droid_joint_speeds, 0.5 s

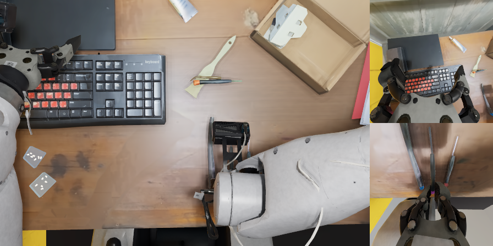R joints 15 -78 -54 -123 102 37 -27, 180 -96 40, -2 1 -100, -2 -100 -1, 8. L joints 90 -85 -94 -126 77 -8 -64, 450 240 207, 78 -14 -61, -16 -99 3, 121. Camera 290 -6 858, 1 1 -100, 1 -100 -1

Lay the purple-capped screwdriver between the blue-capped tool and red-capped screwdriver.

[-0.08, -0.04, -0.04, 0.10, -0.05, -0.03, 0.03, 1.00, 0.00, 0.00, 0.00, 0.00, 0.00, 0.00, 0.00, 0.00]
